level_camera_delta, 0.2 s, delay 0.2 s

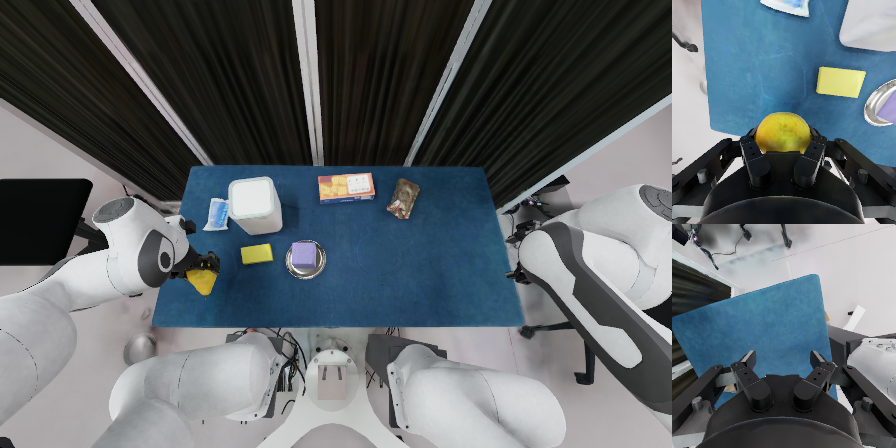R 456 637 154, -1 100 1, -25 0 -97, 85. L -379 746 130, 6 98 -19, 97 -1 26, 68. Camera 875, 1 93 36, 100 -1 0

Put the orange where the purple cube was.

R500500500500500500501 L493545499500500500482
